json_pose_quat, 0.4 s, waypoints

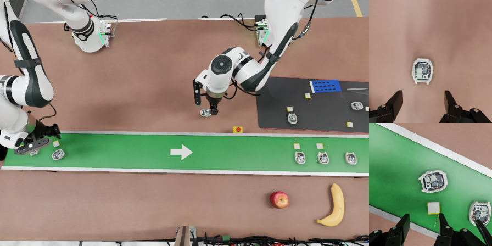R 603 -564 142, 1 -2 -100, 41 -91 2, 49. L 425 139 73, -2 1 -100, -100 -7 2, 67. Camera 859 22 1055, -33 -1 -94, 0 100 -2
{"right": {"position": [0.603, -0.564, 0.142], "rotation": [0.009, 0.977, 0.211, 0.001], "gripper": 0.049}, "left": {"position": [0.425, 0.139, 0.073], "rotation": [0.003, 0.730, -0.683, -0.010], "gripper": 0.067}}

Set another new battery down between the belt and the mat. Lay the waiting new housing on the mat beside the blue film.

{"right": {"position": [0.609, -0.578, 0.140], "rotation": [0.000, 0.975, 0.223, 0.000]}, "left": {"position": [0.433, 0.115, 0.057], "rotation": [-0.003, 0.713, -0.702, -0.002], "gripper": 0.066}}
